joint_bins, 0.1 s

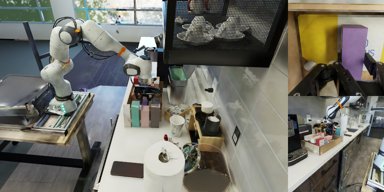R joints -12 20 9 -114 -4 134 -93, 606 -35 80, 0 0 -100, -100 -1 0, 44. Camera 729 -1108 862, -10 83 -55, 99 12 0

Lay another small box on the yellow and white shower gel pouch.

128 124 128 130 129 122 128 127
